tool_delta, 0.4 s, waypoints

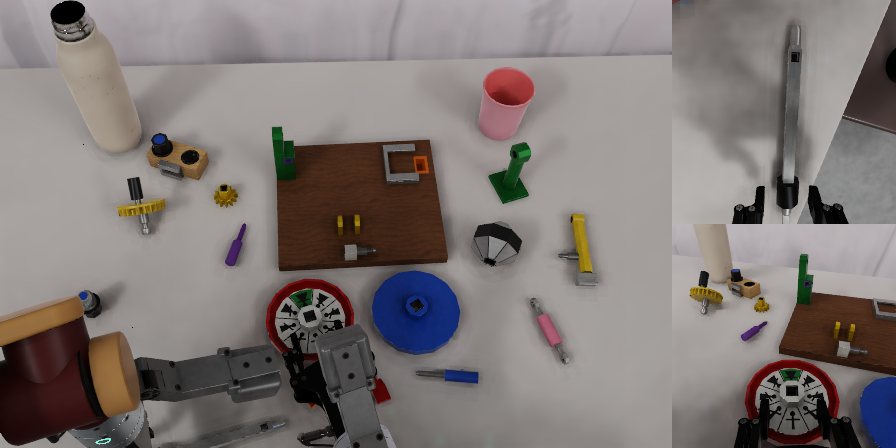R -19 736 294, -30 38 88, 95 0 32, 42. L -191 751 171, -1 100 0, 30 1 -95, 39. Camera 774, 0 86 51, 100 0 0

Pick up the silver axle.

R500500501500500500501 L499501507500499499461
